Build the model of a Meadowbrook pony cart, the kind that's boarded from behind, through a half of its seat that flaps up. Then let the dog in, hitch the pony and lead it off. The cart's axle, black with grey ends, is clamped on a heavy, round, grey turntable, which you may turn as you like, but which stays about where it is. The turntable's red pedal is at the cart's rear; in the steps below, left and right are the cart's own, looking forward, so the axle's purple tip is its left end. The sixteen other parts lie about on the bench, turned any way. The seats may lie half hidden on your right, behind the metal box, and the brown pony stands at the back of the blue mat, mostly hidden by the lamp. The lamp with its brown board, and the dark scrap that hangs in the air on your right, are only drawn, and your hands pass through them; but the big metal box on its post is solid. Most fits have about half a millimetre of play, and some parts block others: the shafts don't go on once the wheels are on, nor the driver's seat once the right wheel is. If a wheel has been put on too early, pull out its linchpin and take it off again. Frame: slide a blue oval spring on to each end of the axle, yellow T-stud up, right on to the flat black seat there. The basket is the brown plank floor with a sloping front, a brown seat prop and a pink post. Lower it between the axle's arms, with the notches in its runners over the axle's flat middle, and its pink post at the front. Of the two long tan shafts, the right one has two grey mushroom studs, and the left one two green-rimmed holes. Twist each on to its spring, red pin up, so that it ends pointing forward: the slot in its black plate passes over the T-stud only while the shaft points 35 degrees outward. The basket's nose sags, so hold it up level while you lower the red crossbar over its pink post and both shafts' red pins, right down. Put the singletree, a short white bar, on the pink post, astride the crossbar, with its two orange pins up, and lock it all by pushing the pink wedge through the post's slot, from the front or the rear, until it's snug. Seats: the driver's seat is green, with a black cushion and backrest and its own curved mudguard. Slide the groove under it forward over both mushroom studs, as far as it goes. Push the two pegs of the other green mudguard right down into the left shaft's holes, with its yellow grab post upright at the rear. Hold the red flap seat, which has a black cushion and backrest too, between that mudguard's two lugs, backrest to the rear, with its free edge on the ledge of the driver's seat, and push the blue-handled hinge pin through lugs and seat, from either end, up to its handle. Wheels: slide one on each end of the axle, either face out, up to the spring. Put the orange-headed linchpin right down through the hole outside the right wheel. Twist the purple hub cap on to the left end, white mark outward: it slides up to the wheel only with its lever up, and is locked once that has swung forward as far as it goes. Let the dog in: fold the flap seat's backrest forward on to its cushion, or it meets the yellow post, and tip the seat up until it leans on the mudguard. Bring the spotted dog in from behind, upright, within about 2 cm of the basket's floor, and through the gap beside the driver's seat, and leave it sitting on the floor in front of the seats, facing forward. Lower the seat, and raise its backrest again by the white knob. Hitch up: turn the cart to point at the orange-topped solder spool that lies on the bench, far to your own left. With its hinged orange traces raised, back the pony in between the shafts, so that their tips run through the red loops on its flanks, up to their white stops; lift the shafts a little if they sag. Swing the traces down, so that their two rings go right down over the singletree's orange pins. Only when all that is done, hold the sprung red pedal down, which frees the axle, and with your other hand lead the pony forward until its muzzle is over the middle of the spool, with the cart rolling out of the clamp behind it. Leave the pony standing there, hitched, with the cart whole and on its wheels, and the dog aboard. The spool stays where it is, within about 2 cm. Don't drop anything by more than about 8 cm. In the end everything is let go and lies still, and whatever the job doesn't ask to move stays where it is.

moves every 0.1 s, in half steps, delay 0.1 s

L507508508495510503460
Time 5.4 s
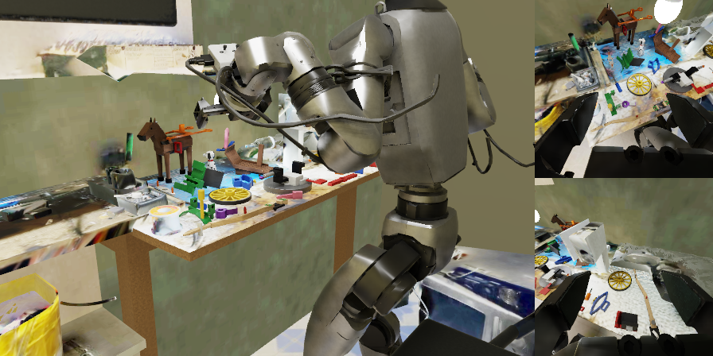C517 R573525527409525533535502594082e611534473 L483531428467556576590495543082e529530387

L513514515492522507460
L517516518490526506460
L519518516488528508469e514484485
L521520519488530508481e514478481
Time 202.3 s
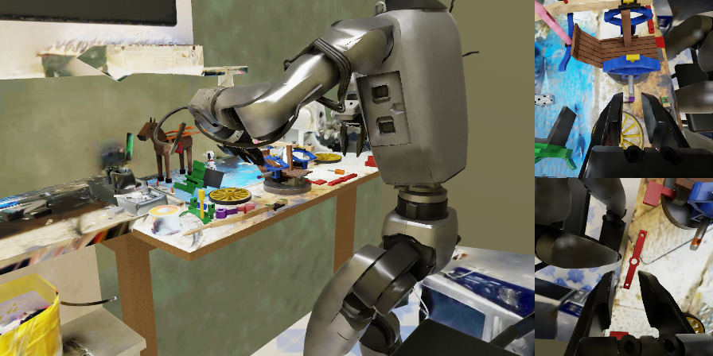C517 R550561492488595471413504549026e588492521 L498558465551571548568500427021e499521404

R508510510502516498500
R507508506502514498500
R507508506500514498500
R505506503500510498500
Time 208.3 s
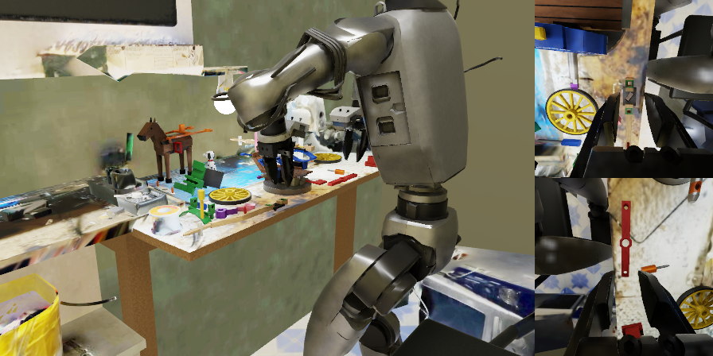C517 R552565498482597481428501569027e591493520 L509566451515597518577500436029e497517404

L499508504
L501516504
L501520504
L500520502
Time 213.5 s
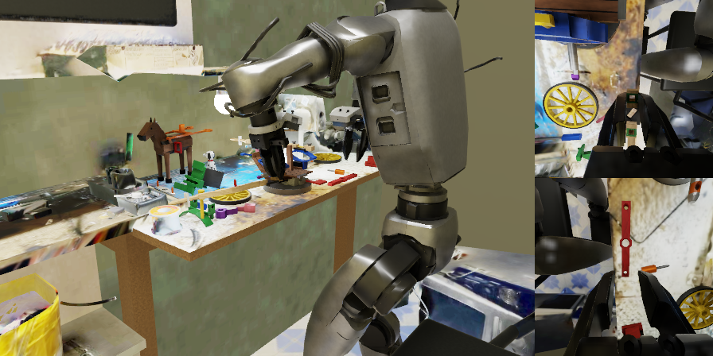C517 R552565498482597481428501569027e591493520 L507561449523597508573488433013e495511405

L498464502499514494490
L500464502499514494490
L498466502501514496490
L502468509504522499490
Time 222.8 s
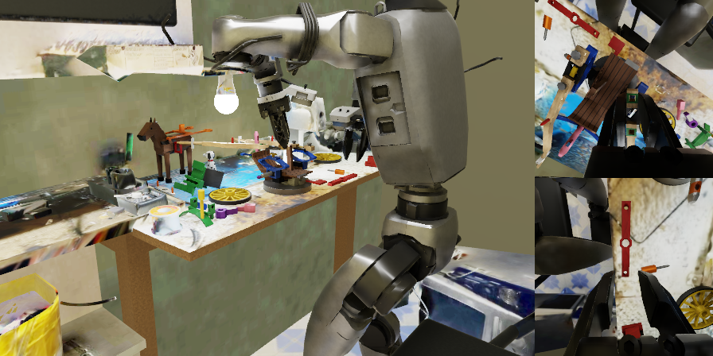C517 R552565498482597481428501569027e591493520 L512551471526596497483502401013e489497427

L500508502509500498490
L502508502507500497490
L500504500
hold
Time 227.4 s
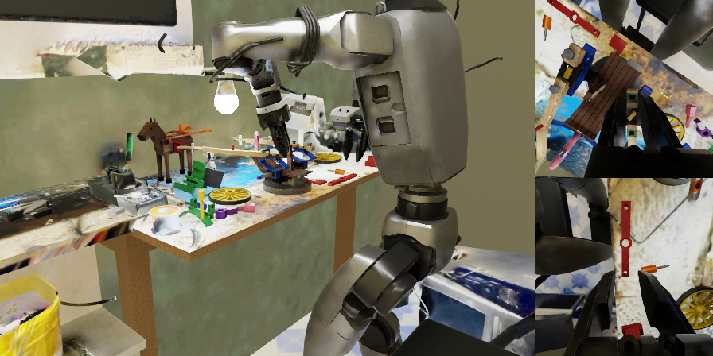C517 R552565498482597481428501569027e591493520 L512555471529596501482507402013e489499426

L497502495500520498490
L499502496500514500490
L501500496498508500490
hold
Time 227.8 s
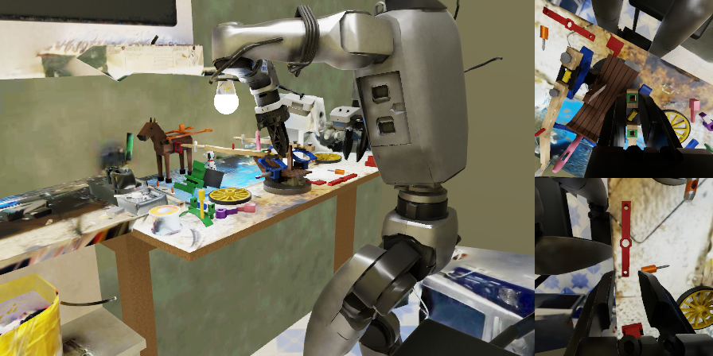C517 R552565498482597481428501569027e591493520 L511556470530596499472508404013e489499426

hold
hold
hold
L500500500499498496490
L500498502497496493490
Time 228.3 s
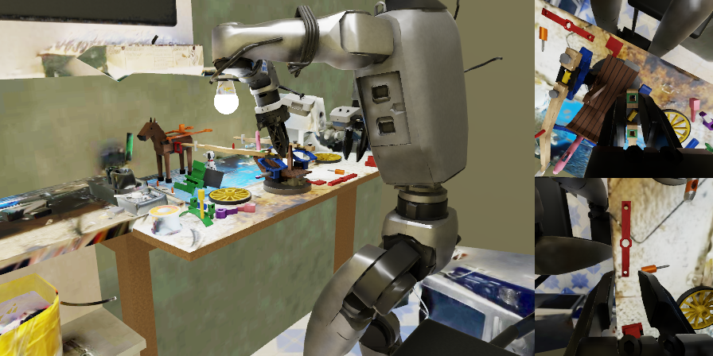C517 R552565498482597481428501569027e591493520 L511556470530595499472508404013e489499427

L500498502498494491490
L500500502497494493490
L498500500499500496490
L498500500498506498490
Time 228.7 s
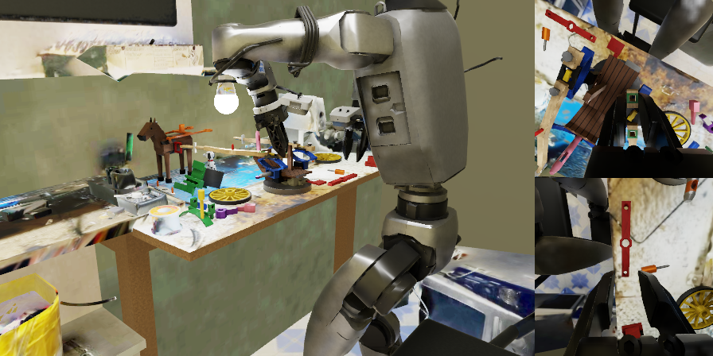C517 R552565498482597481428501569027e591493520 L511555470533594498473508404013e489500427

L498500498498510500490
L499500496500512500490
L499500496500516500490
L499500494500518500490
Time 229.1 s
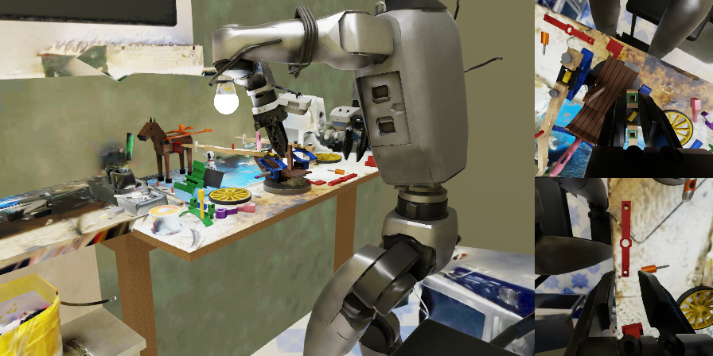C517 R552565498482597481428501569027e591493520 L511555470533594496467508406013e489500428

L499500496500512500490
hold
hold
hold
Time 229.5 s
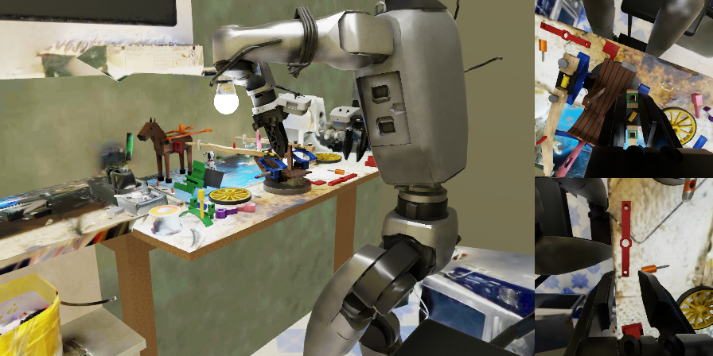C517 R552565498482596481428501569027e591493520 L511555470533594495463508408013e489500428

hold
L500500498497508497490
L500500498493516494490
L497500495493522494490
L495500493497526497490
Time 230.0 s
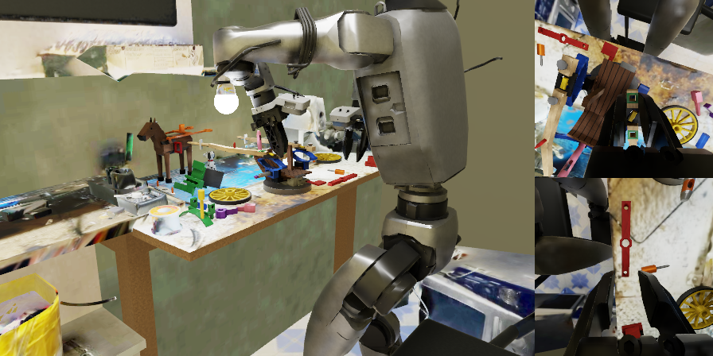C517 R552565498482596481428501569027e591493520 L511556470534594490456507410013e489501430

L498500491498528498490
L498500491500526500490
L498500491500526500490
L498500491500524500490e503488515
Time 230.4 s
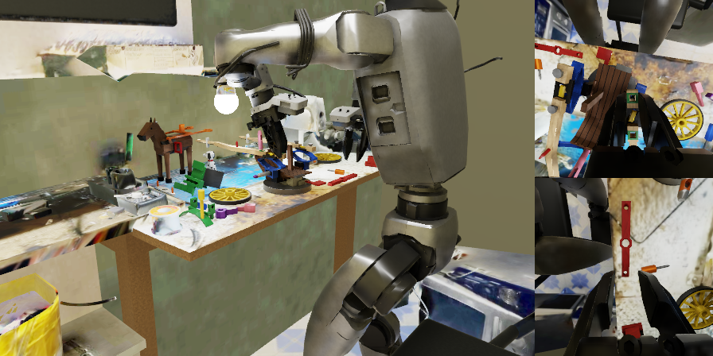C517 R552565498482596481428501569027e591493520 L510556469533593486444507418013e489501432

L497500493498518502490e501486513
L499500494498508500490
hold
hold
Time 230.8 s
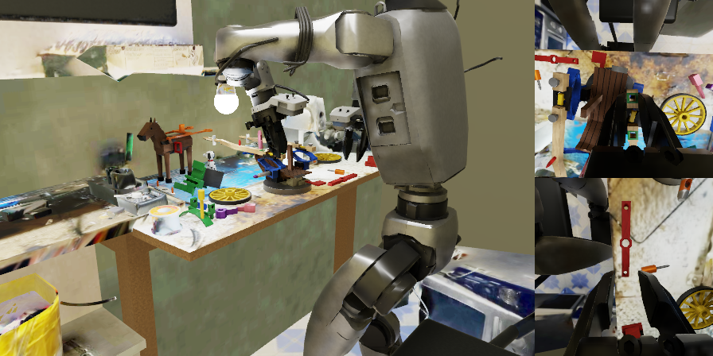C517 R552565498482596481428501569027e591493520 L510556468531594483437507423013e489500434

hold
hold
L499500496498510498490
L497500495497518497490
L493500492497526497490
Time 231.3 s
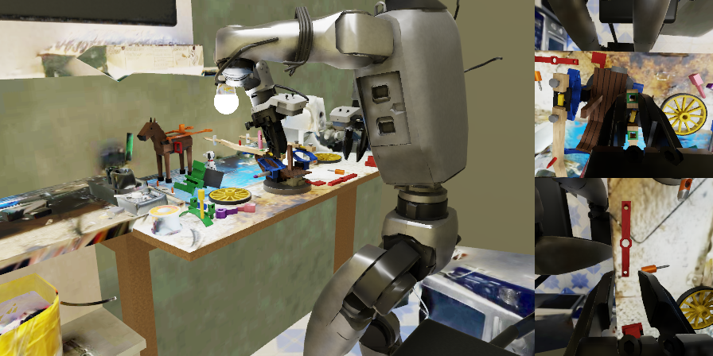C517 R552565498482596481428501569027e591493520 L510556468531593482435507425013e490500434

L493500494497526495490
L493500492497522497490
L495500495498518498490e504486519
L497500493498516500490e504482517
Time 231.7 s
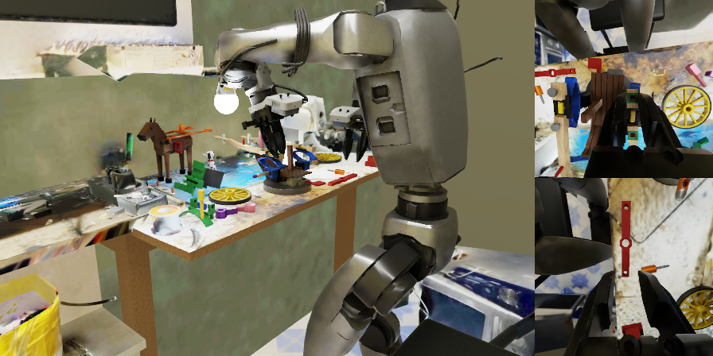C517 R552565498482596481428501569027e591493520 L509556468530593477424508436013e491501438

L496502491498516500490
L497502493498510500490
L497500493498506500490
L499500496
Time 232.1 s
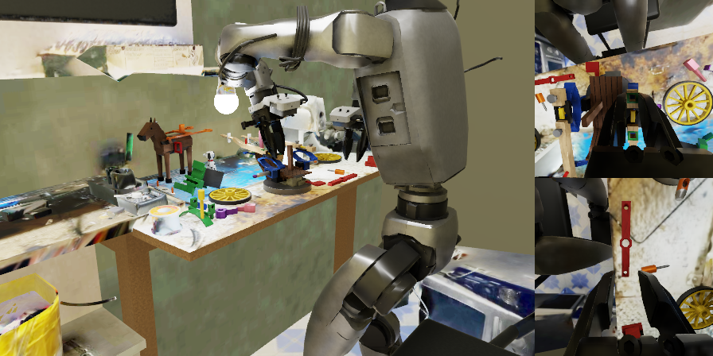C517 R552565498482596481428501569027e591493520 L509556467529592475420509441013e491499440

L499500496
L499500496
L499500496
L499500496
L499500496
L499500496
L499500496
L499500496
L499500496
hold
L499500496498504502490
L497500495498506502490
L497500495498506502490
L499500496
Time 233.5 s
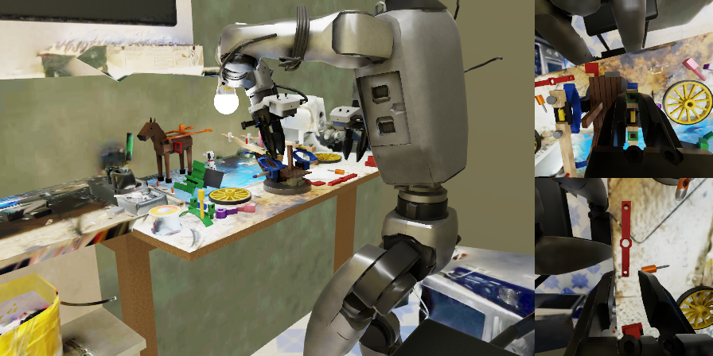C517 R552565498482596481428501569027e591493520 L509556467528592474419509442013e491499440

L499500496
L499500496
L497500497
L497500497
L499500496
L499500496
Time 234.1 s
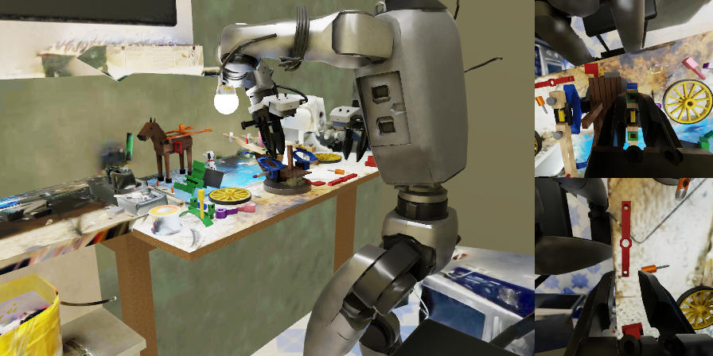C517 R552565498482596481428501569027e591493520 L508556467528592474418509443013e491499440

L499500496
L497500497
L497500497
L497500497
hold
L500500498
L500500500500500500490
L500500500500500500514
L500500500500500500510
L500498500500500500507
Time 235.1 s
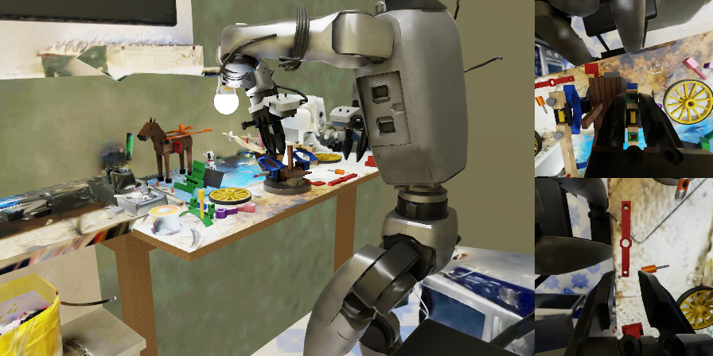C517 R552565498482596481428501569027e591493520 L509556467529592474418509443023e491499440

L496496501
L496496501
L496496501
L493484503
L491472504
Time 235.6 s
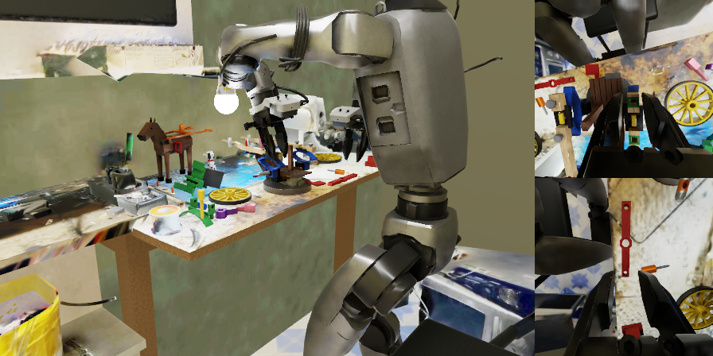C517 R552565498482596481428501569027e591493520 L509556467529592474419509443022e491499440

L490464506
L491464504e504460509
L491464504e506458510
L491466502
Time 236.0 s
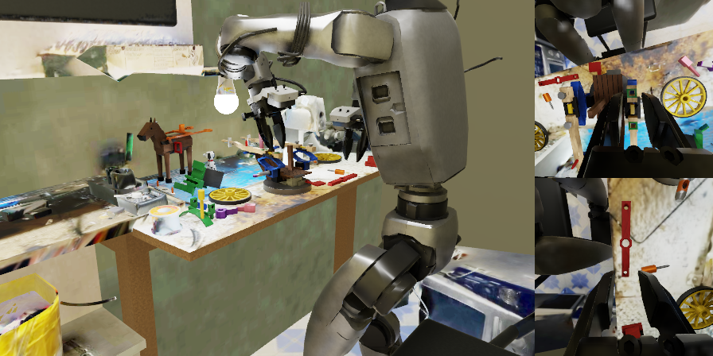C517 R552565498482596481428501569027e591493520 L507551468527593474418509443022e491496441

L496480499
L498488500
L498494502
L498494502
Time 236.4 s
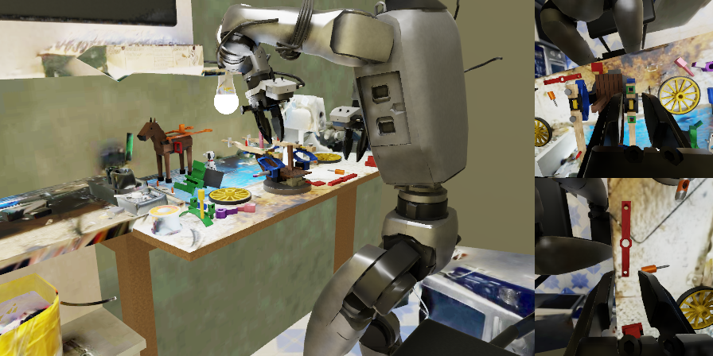C517 R552565498482596481428501569027e590493520 L507548468529592474419509443022e492492442

L498494502
L498494502
L498496502
L498494502
L496494501
L496494501
L498496502
L498496502
L496496501
R498500500502500498500 L497492514503496503493
R498500500505500495500 L496490526507490506493
R498500498508500493500 L498488536511486506495
R498500498508500493500 L498486538511486504500
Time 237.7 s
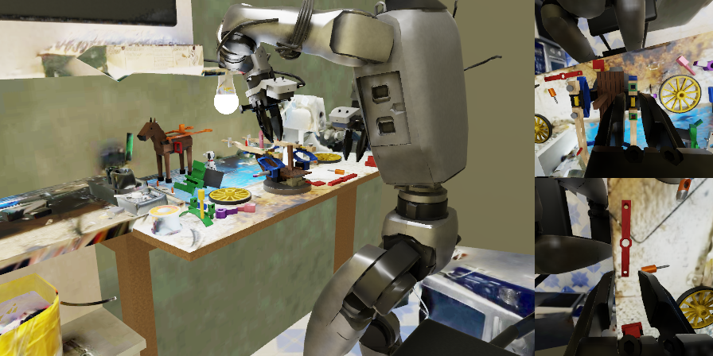C517 R552565498484597483427501569027e589493521 L507547471528593477421509439016e492492443

R500500498508500493500 L498486538511488504500
R498498500508500493500 L499486535511488504500
R498498500508500493500 L498486536511488504500e506482510
R498498500508500493500 L498486536511488506500e508482510
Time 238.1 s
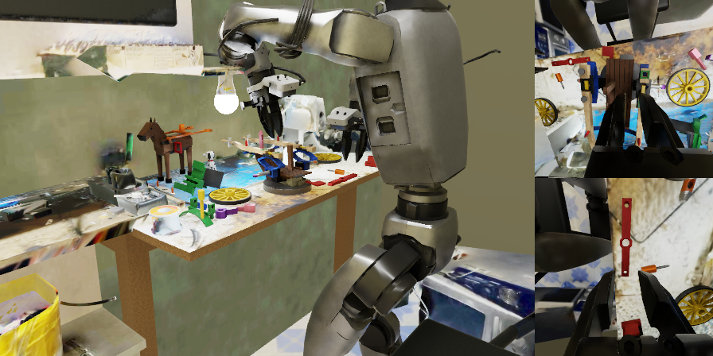C517 R552565497488598486427500569027e586494521 L507546476528594483425511435015e493491444

R500498500508502493500 L496488536511486506500
R500498500508502493500 L497488534511484506500
R498500500508502491500 L496488536511486506500
R498500502508500493500 L499486533509490504500
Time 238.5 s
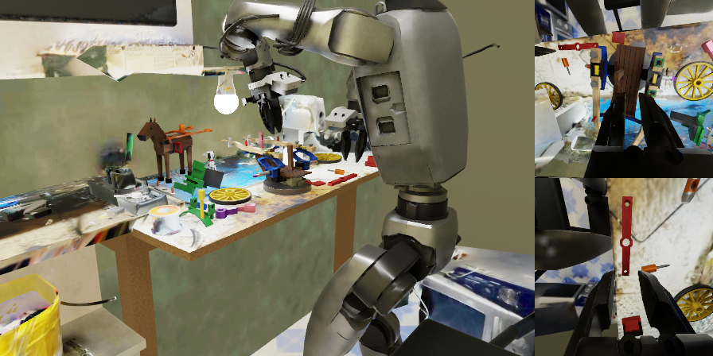C517 R551565497491599490427500569027e582496521 L507545482526596491430513430015e494489445

R500498502505500495500 L499486535511488504500
R499498504 L494484538513484505500
L494484540513482505500
L495486540512484503500
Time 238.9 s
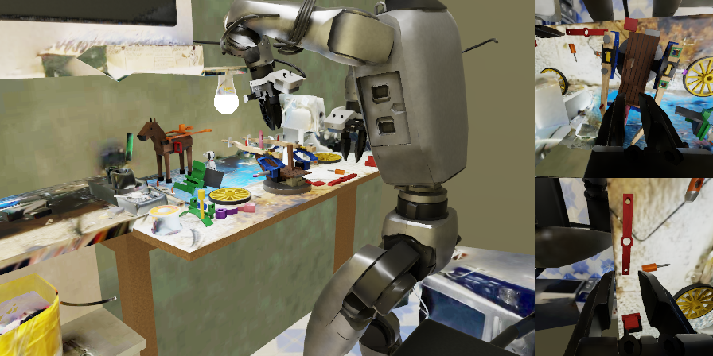C517 R552565497494600493427501569027e580496521 L507544488525597499436516425015e495488446

L496486536512486503500
L492484537514482503500
L488484536514478503500
L488484538514476501500
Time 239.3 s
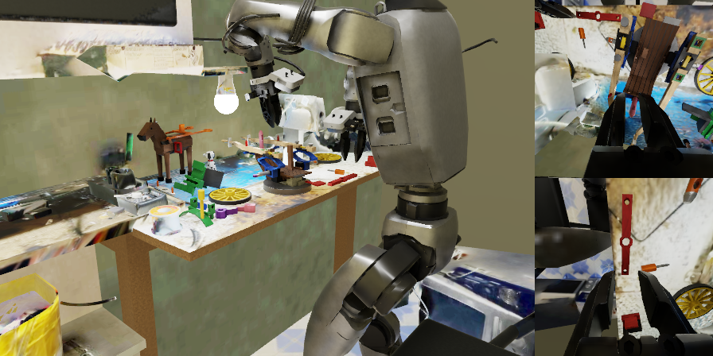C517 R551565497494600493427501569027e579496521 L507543493524597506442519421015e495488447

L491486533512480501500
L489484534514478501500
L486484536515476499500
L484484537516472499500
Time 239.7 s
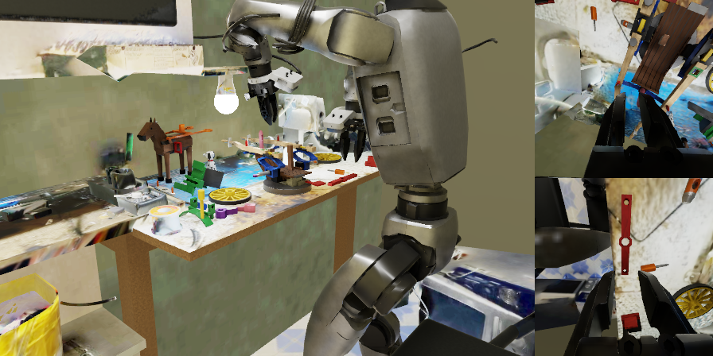C517 R551565497494600493427500569027e579496521 L505543498522596515453524415015e495488447

L488486526513480499500
L487486524511478498500
L486484528513476497500
L483484531515474497500
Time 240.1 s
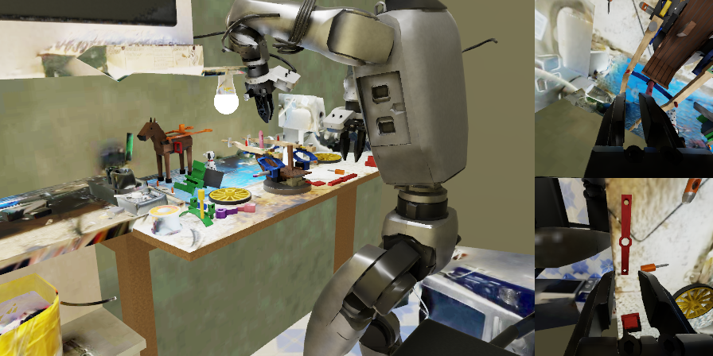C517 R551565497494600493427500569027e579496521 L502542503520595525467531411015e495488447

L481484531515470495500
L477486530515468495500
L480488524513470495500
L479490522514470493500
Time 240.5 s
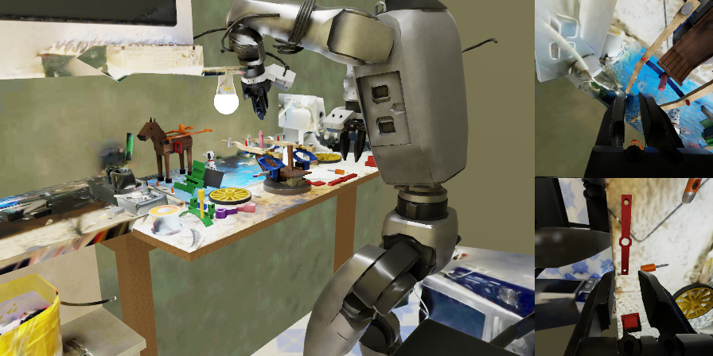C517 R551565497494600493427500569027e579496521 L499541507517592535481538409015e495488446

L475488521514466493500e492512488
L478488518512472492500
L474486517513470495500
L470484516513468495500
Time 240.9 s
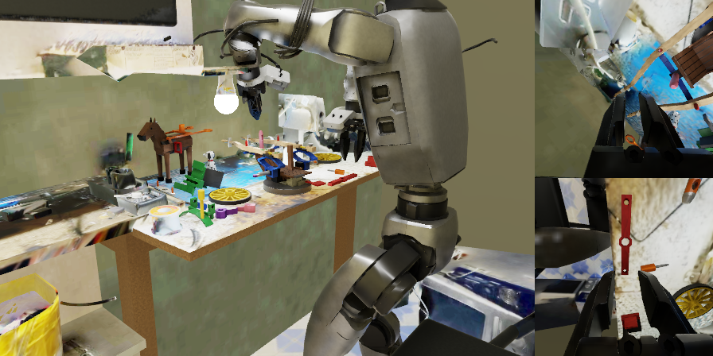C517 R551565497494600493427500569027e579496521 L495541510513589544500544410015e494490445

L475488511511472494500
Re496490499 L478488508510472492500
Re496490501 L472490504510470490500
R505502497 L475490503510472490500
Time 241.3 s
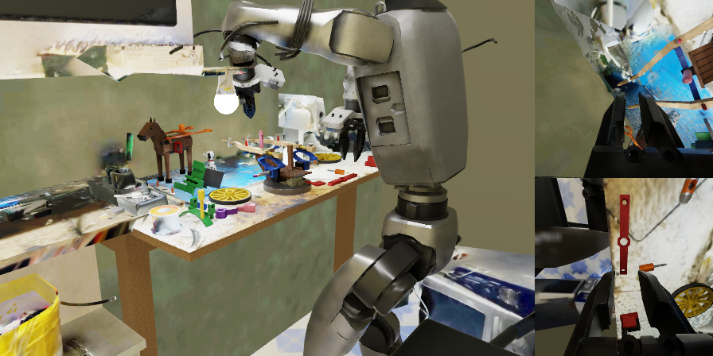C517 R550564498493600494427499568027e579496521 L490540511508586551518549415015e493490443

R507504497 L475490501510472490500
R502502498 L471488500510472490500
L472490498508472490500
L472490496508472490500
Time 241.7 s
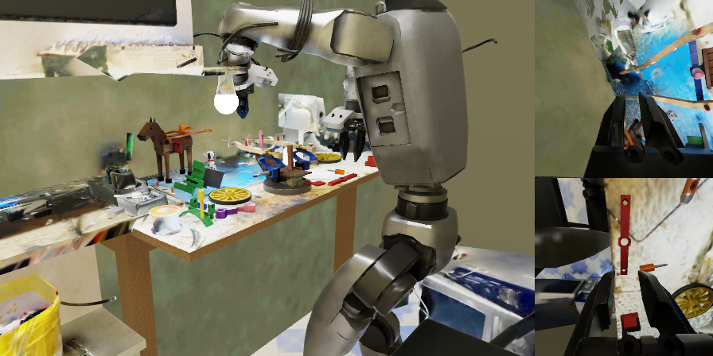C517 R551564497494600494427500569027e579495521 L485540511503583555535551421015e492491441

L471490494508472490500
L471490494508472490500
L471490494508472490500
L471490494509470488500
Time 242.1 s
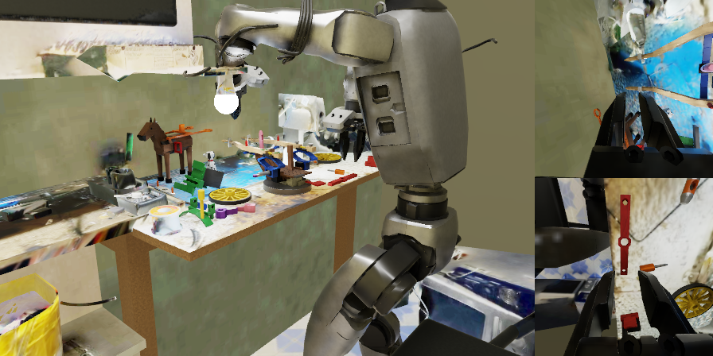C517 R551565497494600494427500569027e579495521 L480540509498581558551551430015e491492439

L471490492509472488500
L473492490508472490500
L472492490508470490500
L473494490508472490500
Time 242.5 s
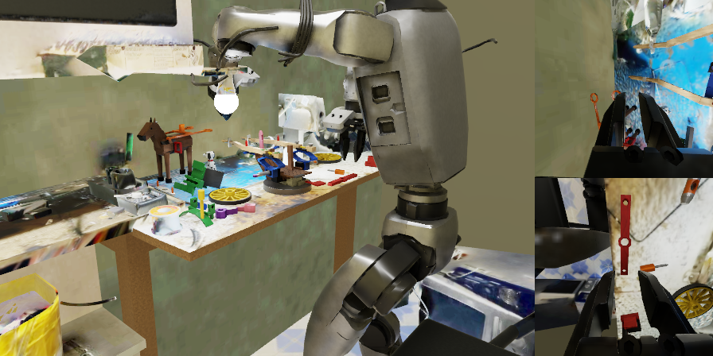C517 R551565497494600493427500569027e579495521 L475541507493580560565549442015e490493437

L474494488509472488500
L474496486509472488500
L476494487506472489500
L479496485506472489500
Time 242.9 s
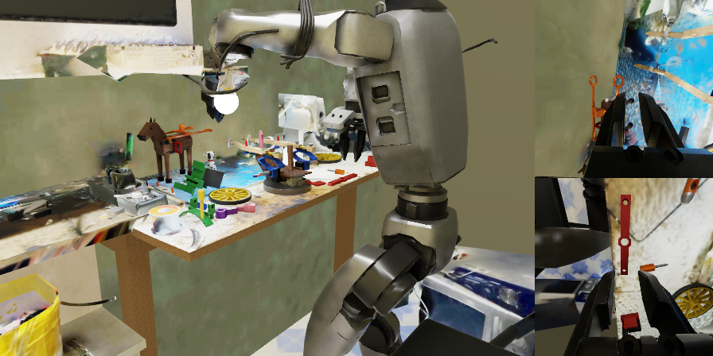C517 R551565497494600493427500569027e579495521 L470542504488578561577546457015e490494434

L477498483506472489500
L479500481506472489500
L481500482506472489500
L482500480506474489500
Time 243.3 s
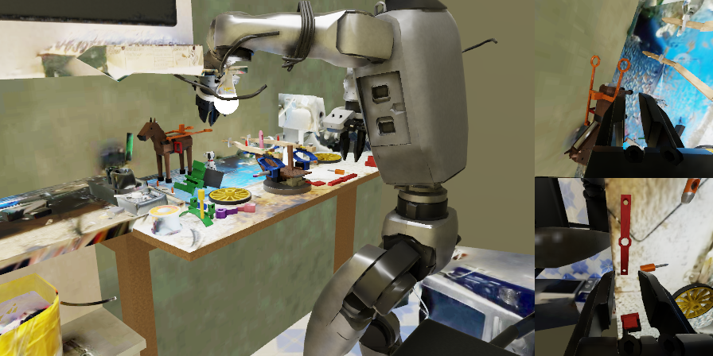C517 R551565497494600493427500569027e579495521 L466544500482578560586542472015e489495432

L482502478506474489500e498516481
L489498485506482491500e497514485
L490494488506482493500
L488492487506482493500
